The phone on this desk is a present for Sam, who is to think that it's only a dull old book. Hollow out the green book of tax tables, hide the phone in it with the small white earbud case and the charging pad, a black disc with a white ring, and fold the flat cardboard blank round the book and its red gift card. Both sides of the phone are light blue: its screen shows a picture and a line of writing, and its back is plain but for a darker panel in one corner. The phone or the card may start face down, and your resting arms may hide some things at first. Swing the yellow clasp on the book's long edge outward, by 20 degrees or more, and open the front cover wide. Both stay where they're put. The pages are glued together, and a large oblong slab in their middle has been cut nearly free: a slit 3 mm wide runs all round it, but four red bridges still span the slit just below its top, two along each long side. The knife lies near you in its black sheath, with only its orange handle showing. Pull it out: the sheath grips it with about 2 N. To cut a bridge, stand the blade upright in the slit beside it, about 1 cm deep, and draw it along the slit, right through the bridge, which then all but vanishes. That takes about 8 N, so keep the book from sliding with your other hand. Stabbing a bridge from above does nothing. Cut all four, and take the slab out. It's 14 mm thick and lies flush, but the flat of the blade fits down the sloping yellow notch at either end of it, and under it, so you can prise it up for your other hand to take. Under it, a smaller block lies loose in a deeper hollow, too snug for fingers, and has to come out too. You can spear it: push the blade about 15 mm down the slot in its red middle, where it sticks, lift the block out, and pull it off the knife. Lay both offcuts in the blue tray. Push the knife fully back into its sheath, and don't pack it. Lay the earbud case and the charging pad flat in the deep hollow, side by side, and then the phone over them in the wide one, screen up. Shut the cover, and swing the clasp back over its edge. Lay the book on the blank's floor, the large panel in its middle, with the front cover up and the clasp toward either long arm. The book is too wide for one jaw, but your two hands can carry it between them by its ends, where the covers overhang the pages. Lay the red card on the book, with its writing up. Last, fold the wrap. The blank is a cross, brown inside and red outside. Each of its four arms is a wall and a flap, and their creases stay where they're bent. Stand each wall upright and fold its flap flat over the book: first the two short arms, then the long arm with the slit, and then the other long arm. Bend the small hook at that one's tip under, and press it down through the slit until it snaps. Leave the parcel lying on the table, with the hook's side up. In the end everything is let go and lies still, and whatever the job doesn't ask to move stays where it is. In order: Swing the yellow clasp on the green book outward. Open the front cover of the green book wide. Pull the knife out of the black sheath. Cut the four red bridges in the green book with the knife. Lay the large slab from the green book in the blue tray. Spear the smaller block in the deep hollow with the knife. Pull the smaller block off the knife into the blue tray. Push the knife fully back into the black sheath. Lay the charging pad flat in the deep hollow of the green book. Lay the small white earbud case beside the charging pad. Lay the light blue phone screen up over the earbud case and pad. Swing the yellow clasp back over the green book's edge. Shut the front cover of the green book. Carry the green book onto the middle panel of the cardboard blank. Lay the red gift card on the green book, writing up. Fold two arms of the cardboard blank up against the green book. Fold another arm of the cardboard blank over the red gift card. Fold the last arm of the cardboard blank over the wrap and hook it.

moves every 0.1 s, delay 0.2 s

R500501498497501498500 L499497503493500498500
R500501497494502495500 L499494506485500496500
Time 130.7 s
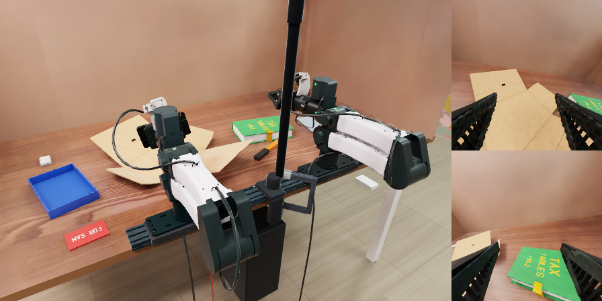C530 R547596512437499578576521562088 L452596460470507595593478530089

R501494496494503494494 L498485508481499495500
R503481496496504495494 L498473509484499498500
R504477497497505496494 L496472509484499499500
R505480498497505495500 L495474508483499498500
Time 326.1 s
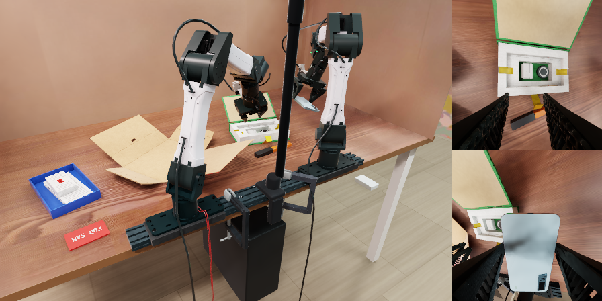C530 R574608537462592503591537519071 L524613510517586549592468524053

R467471481503501518490 L495467481504505481500
R464469479503501519490 L495465479504505480505
R462468476502502521490 L495464477504506477505
R466471479502501519490 L496468479503505481500
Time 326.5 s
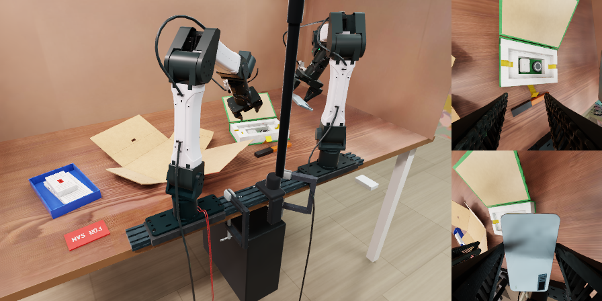C530 R568604532451587504586548516071 L521609505530581551587455521058

R464468479502501520490 L497465478504505479500
R462468476501501522490 L497465475505506477500
R466470478502501519490 L495469478504505481500
R465468477502501521490 L496466477504506479508
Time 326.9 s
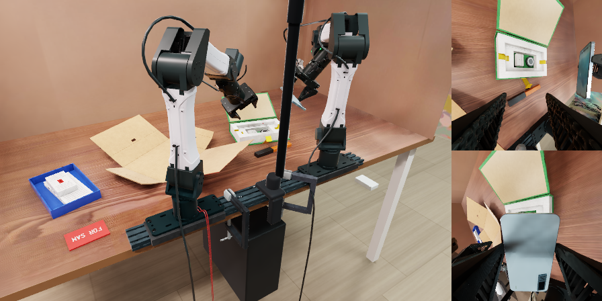C530 R560600525438579504578561513071 L518604498545573551578440519060

R462466476502502522490 L497465474505507478508
R467470479501501520490 L497470476504506481500
R466467477500501521490 L497466475504507480505
R464467475500501523490 L496466472505507478505
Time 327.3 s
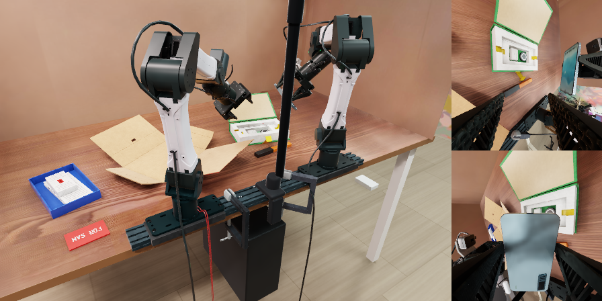C530 R552595518428569506569571511071 L515598492557563552566427516067

R469469476500501520490 L496470475504506481500
R468466473498501522490 L498467473504507479505
R466465472498501523490 L497467471505508478505
R470469473496500520490 L496471474504507481500
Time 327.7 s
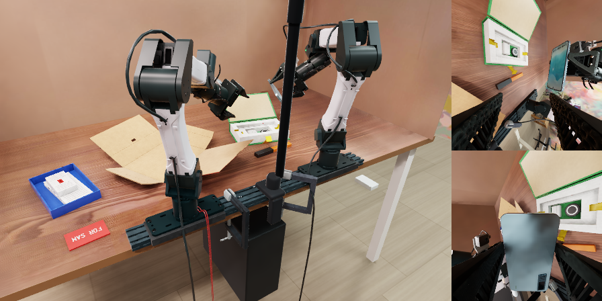C530 R543590512418556510557582512071 L512592486570549553551415512075

R470467469493500521490 L497469471504508480505
R469468468493500523490 L496467469505509479505
R474472468492500520490 L497471471504508482500
R475472464488499520490 L497469468504509480500
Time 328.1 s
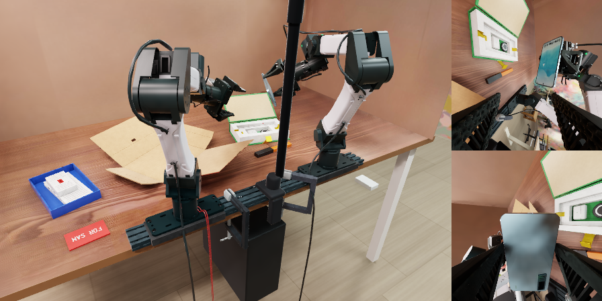C530 R535585508410542514544589515071 L509588480577536553537407509080

R473473465488499520490 L495469466504509478500
R479479469488499515490 L496475470502508482500
R482483471486501514490 L497475467500509481508
R482486477489502513490 L496476467501509481508
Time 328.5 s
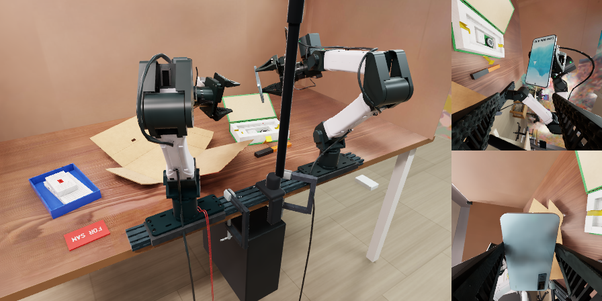C530 R527577499403523512525596514071 L506581474584518552519402502080

R484486479491502512490 L496478468499508483500
R487491484491503510490 L500487475495508488500
R489493488493504509490 L502493483494507493500
R490495489495504508490 L501495488497505497500
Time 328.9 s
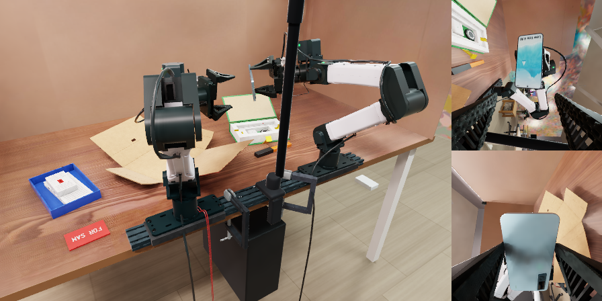C530 R521575492401512510512599507071 L504575468587502549503400498088

R492493492497504508490 L500494490500504499500
R494492494498503507490 L500494492502503500500
R495491494499503507490 L500493492503503500500
R495490493500502507490 L500493492503503500500
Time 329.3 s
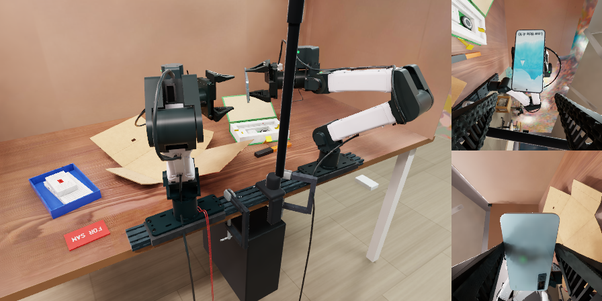C530 R517577489401506511506600502071 L505576467588502547500400503088

R495490492501502507490 L500493492503503500500
R496489494501502507490 L500493493503502500500
R498489496501502505490 L500493493504502500500
R500489498501502504490 L499493493504502500500
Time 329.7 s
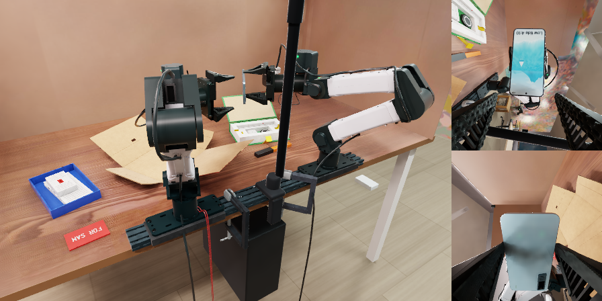C530 R515577487401502512502600501071 L505576467588502547500400504088

R501489498502501503490 L500494493503502501500
R501489497503500503490 L500495493503502501500
R501489496503499503490 L500494493504502501500
R501489496503499503490 L499492493505502501500
